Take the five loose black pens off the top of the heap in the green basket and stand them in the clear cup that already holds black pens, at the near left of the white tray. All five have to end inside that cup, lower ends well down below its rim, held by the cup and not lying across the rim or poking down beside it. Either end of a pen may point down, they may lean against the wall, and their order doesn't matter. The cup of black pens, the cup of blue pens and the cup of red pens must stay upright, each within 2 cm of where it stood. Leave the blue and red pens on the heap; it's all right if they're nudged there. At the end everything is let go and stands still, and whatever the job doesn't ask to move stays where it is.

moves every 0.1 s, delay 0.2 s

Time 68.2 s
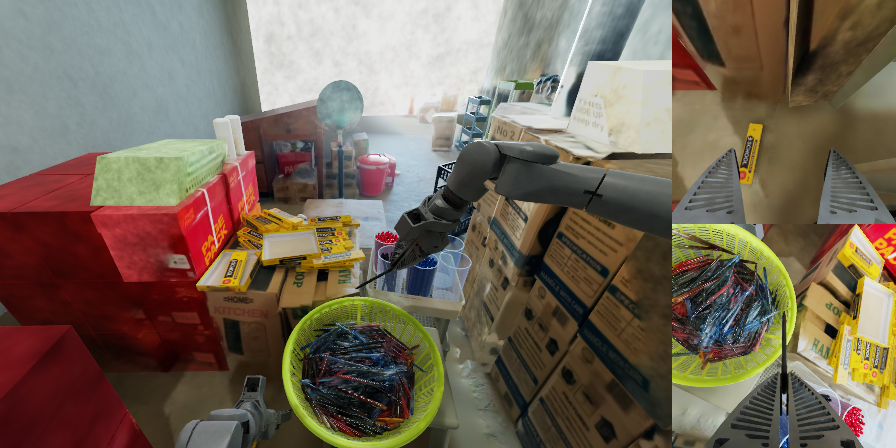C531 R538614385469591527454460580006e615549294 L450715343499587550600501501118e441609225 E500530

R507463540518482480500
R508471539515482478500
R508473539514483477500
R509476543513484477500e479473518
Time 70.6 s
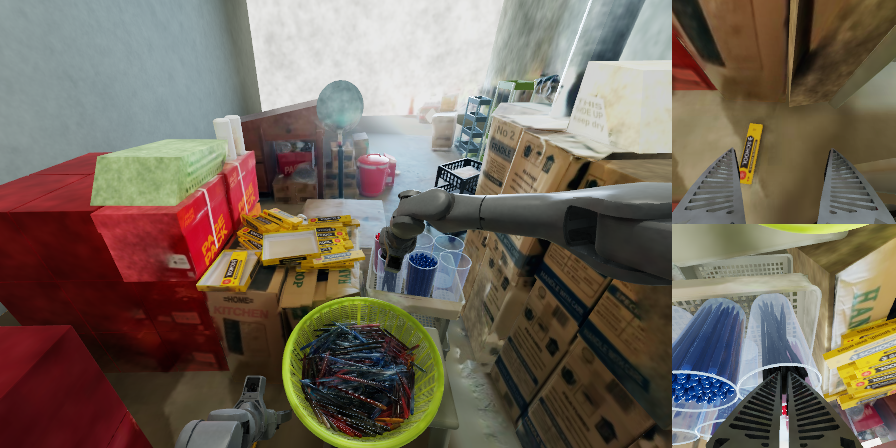C531 R545638427505579562404486525007e591552308 L450715343499587550600501501118e441609225 E500530

hold
hold
hold
R500500500500500500514
R500500500500500500508
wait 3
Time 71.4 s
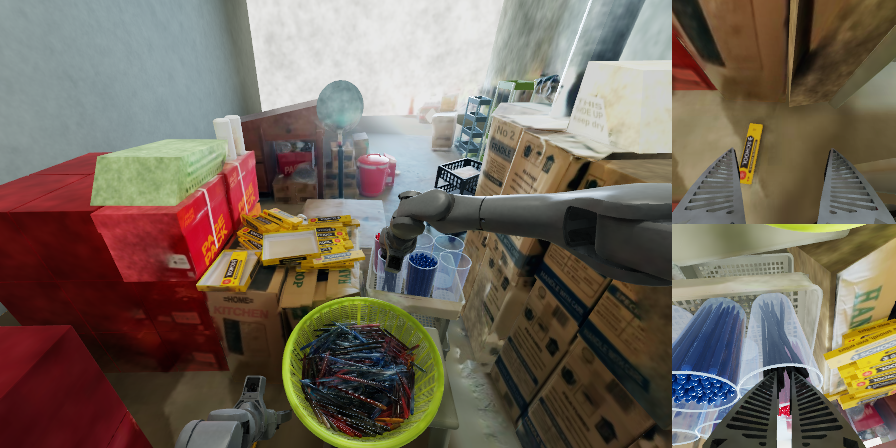C531 R545638427505579562404487525015e591552308 L450715343499587550600501501118e441609225 E500530

hold
R499490494
R499481489
R497467478498502502507
R494459469497504504507
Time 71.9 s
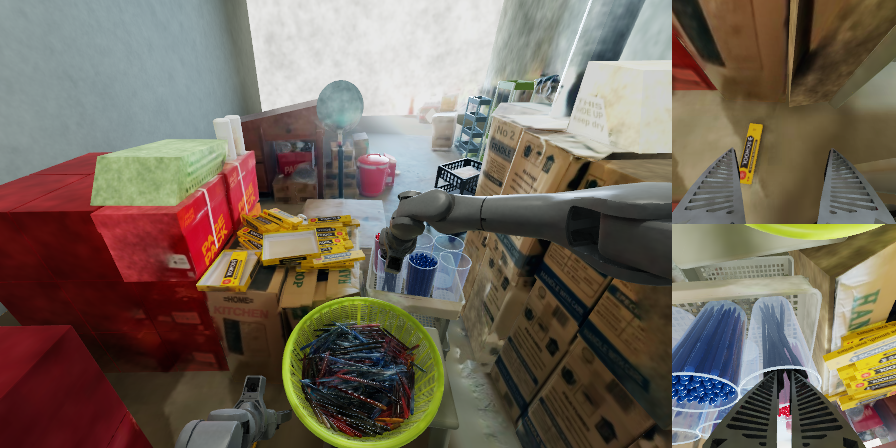C531 R544637425505579561404487524015e592551308 L450715343499587550600501501118e441609225 E500530

R491464462492509508505
R490476457487514513500
R490489459484517515500
R491500462483518516500
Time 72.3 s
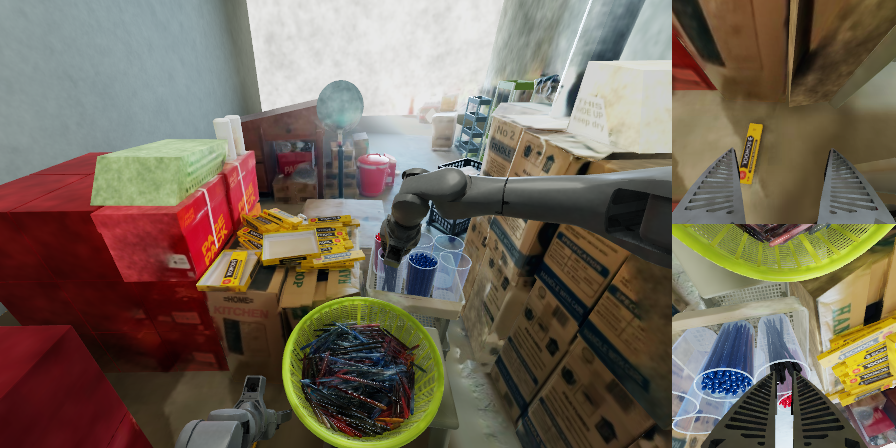C531 R542625411504585553408483535020e599546306 L450715343499587550600501501118e441609225 E500530

R491509464482518516500
R493515464482519516500e505497498
R493519466482519516500e506498497
R495517472483519516500
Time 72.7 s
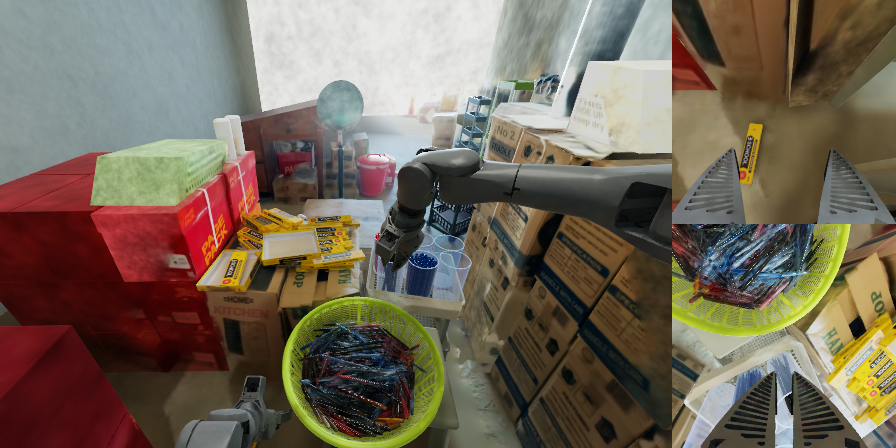C531 R537626395495595531424476561020e600546306 L450715343499587550600501501118e441609225 E500530

R494521473482519516495
R494526471482519517495
R494529472482519517492e506515492
R495531474481519516500e504516492
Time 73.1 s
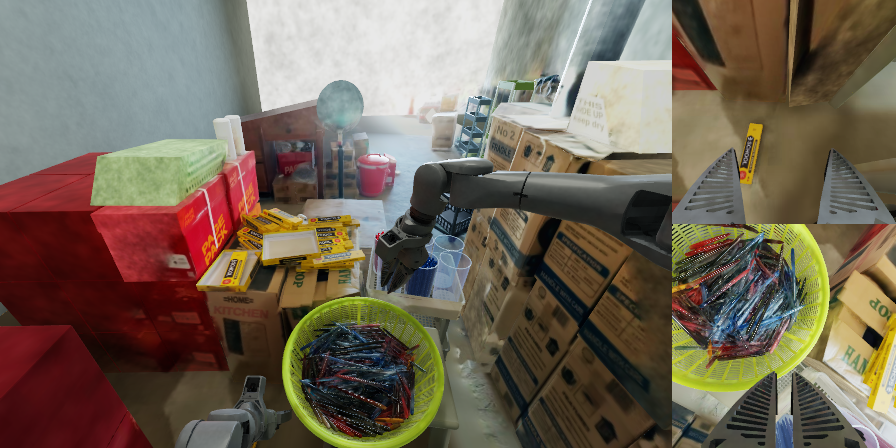C531 R534634382478597510448480583017e602548304 L450715343499587550600501501118e441609225 E500530

R496535477483517514500
R494541476484516514500
R493539479490510510500
R495535484494505506500
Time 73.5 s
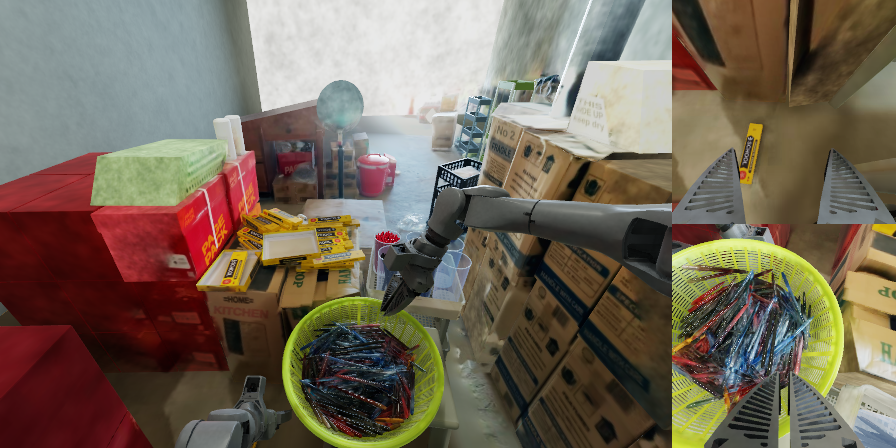C531 R532647372458591494475494597010e603556300 L450715343499587550600501501118e441609225 E500530

R494523490498502503500
R494516495
R495506498
R497502499
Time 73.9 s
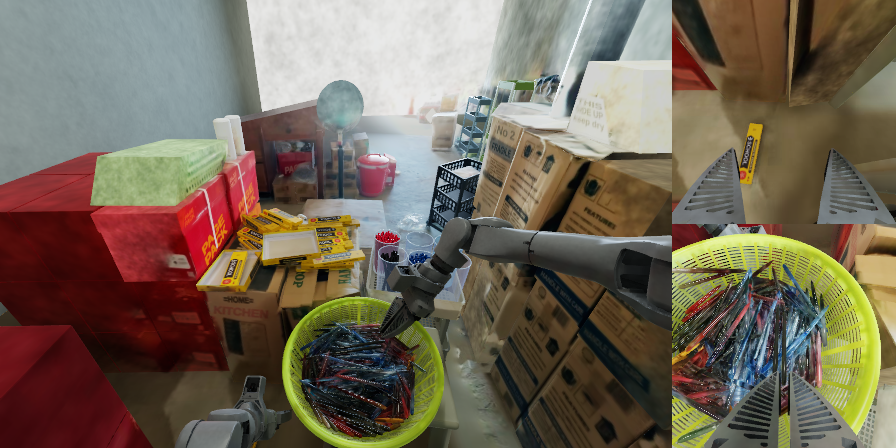C531 R531660367452587491483500598010e602563297 L450715343499587550600501501118e441609225 E500530

R498499500
R498499500
R498498500
R498498500
R498499500
R498499500
R498498500
R498498500
R498498500
R498499500
R498499501
R496504501
R494509501500499501500
R494509501
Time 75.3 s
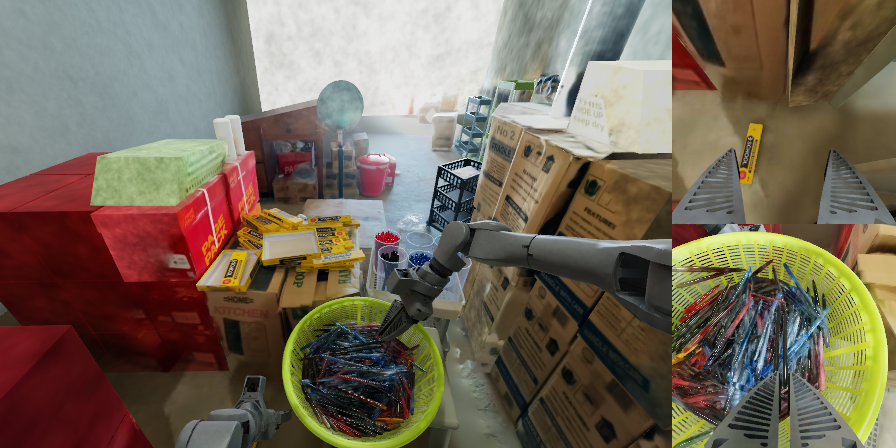C531 R531662366452587492483500599010e602564297 L450715343499587550600501501118e441609225 E500530

R496506500
R497503499
R498503499
R499504500
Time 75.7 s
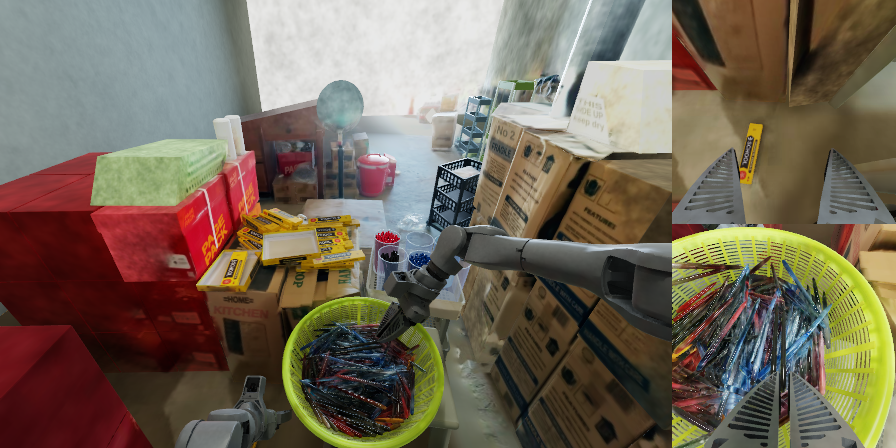C531 R529664367451587491482500598010e600566298 L450715343499587550600501501118e441609225 E500530

R499504500
R499504500e498497503
R499504500e499496503
R500500500500500500500 B500500500
